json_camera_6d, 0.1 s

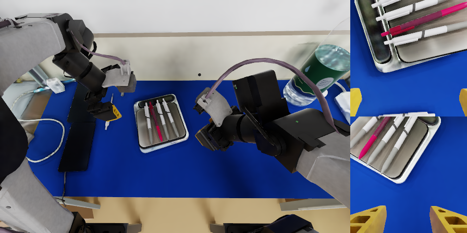R 85 29 483, -44 4 90, 67 -65 36, 42. L -160 -47 541, 45 48 75, -4 86 -52, 94. Camera 555, 0 -48 -88
{"right": {"position": [0.085, 0.029, 0.483], "rotation": [-0.597, -0.760, -0.258, 0.672, -0.649, 0.356], "gripper": 0.042}, "left": {"position": [-0.160, -0.047, 0.541], "rotation": [0.891, -0.202, -0.407, -0.042, 0.855, -0.517], "gripper": 0.094}}

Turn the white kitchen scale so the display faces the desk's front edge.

{"right": {"position": [0.074, 0.036, 0.488], "rotation": [-0.620, -0.734, -0.277, 0.631, -0.677, 0.379], "gripper": 0.042}, "left": {"position": [-0.150, -0.055, 0.544], "rotation": [0.870, -0.147, -0.470, -0.118, 0.865, -0.488], "gripper": 0.094}}
